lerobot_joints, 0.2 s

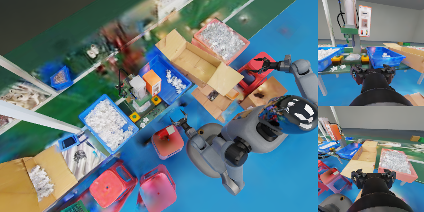R joints -128 52 109 122 50 -34 -51, 300 -457 257, 76 30 -57, 37 -93 -1, 103. L joints 97 -82 -36 -128 -10 15 7, 424 216 104, 96 -13 -26, -12 -99 2, 103. Camera 261 526 1373, 22 -19 -96, -65 -76 0
{"right_j1.pos": -127.6, "right_j2.pos": 51.8, "right_j3.pos": 108.6, "right_j4.pos": 121.6, "right_j5.pos": 50.4, "right_j6.pos": -34.4, "right_j7.pos": -51.4, "right_grip.pos": 100, "left_j1.pos": 97.4, "left_j2.pos": -82.0, "left_j3.pos": -35.6, "left_j4.pos": -128.3, "left_j5.pos": -9.8, "left_j6.pos": 15.0, "left_j7.pos": 6.5, "left_grip.pos": 100}

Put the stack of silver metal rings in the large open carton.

{"right_j1.pos": -127.6, "right_j2.pos": 51.8, "right_j3.pos": 108.6, "right_j4.pos": 121.6, "right_j5.pos": 50.4, "right_j6.pos": -34.4, "right_j7.pos": -51.4, "right_grip.pos": 100, "left_j1.pos": 96.8, "left_j2.pos": -81.0, "left_j3.pos": -36.2, "left_j4.pos": -128.4, "left_j5.pos": -10.1, "left_j6.pos": 16.6, "left_j7.pos": 7.4, "left_grip.pos": 100}
